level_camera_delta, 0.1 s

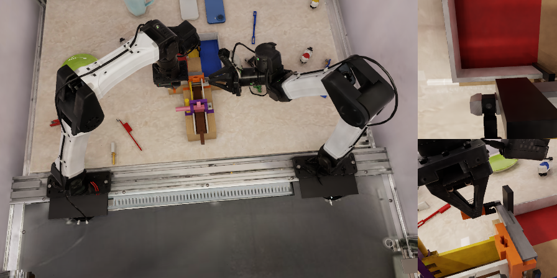R 9 795 426, -97 25 6, 12 25 96, 17. L -115 817 416, 0 100 -1, 99 0 11, 7. Camera 912, 0 96 28, 100 0 0

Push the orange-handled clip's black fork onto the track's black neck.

R500500500500500500499 L497500501500500500493
